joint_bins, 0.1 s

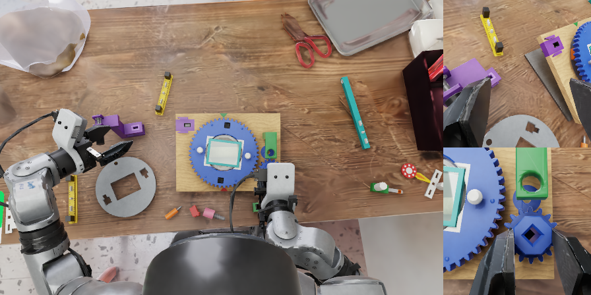R joints 5 -23 32 -49 53 45 -68, 209 -102 80, 76 -5 -65, -5 -100 1, 30. L joints -16 47 23 -10 -17 63 -66, 292 212 134, 55 -65 -53, -57 -75 33, 67. Camera 106 9 737, 24 -1 -97, -5 -100 0

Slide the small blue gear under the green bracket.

128 129 129 129 127 128 128 0 128 128 128 128 128 128 128 217
